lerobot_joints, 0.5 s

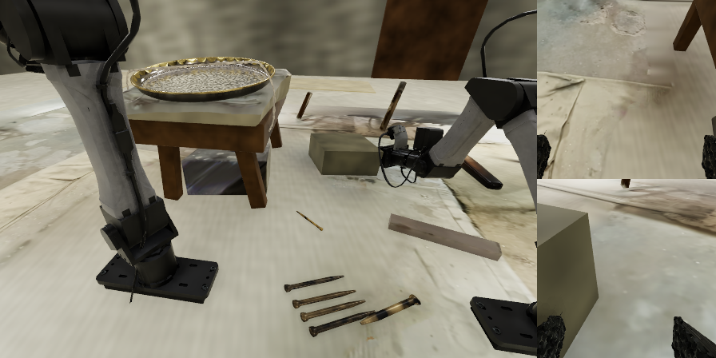R joints 5 141 74 54 -27 -5, 584 -181 38, 82 53 -21, 54 -84 -2, 68. L joints 63 91 94 -59 48 48, 274 586 312, 83 1 -56, 0 -100 -1, 94. Camera -254 80 385, 85 12 -51, 15 -99 1
{"right_j1.pos": 5.2, "right_j2.pos": 141.3, "right_j3.pos": 73.6, "right_j4.pos": 54.4, "right_j5.pos": -27.5, "right_j6.pos": -4.7, "right_grip.pos": 73, "left_j1.pos": 63.5, "left_j2.pos": 90.8, "left_j3.pos": 94.2, "left_j4.pos": -59.3, "left_j5.pos": 47.7, "left_j6.pos": 48.0, "left_grip.pos": 100}

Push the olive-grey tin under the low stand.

{"right_j1.pos": 16.4, "right_j2.pos": 140.6, "right_j3.pos": 74.3, "right_j4.pos": 55.8, "right_j5.pos": -13.2, "right_j6.pos": -1.1, "right_grip.pos": 73, "left_j1.pos": 63.5, "left_j2.pos": 90.8, "left_j3.pos": 94.2, "left_j4.pos": -59.3, "left_j5.pos": 47.7, "left_j6.pos": 48.0, "left_grip.pos": 100}
